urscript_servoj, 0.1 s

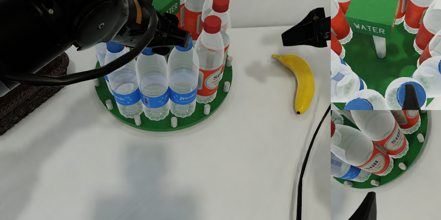R joints -13 84 -69 43 67 -46, 349 -225 251, 43 52 -73, 43 -83 -34, 100. L joints -48 88 -85 19 53 -26, 327 34 287, 60 -28 -75, -42 -91 -1, 46. Camera -8 10 587, 54 3 -84, -1 -100 -4
servoj([-0.2197, 1.4610, -1.2076, 0.7425, 1.1707, -0.7986]) # right
rq_move(0) # right
servoj([-0.8443, 1.5393, -1.4808, 0.3265, 0.9275, -0.4621]) # left
rq_move(137) # left

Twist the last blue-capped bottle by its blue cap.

servoj([-0.9043, 1.5463, -1.4917, 0.4791, 1.0169, -0.7085]) # left
rq_move(136) # left
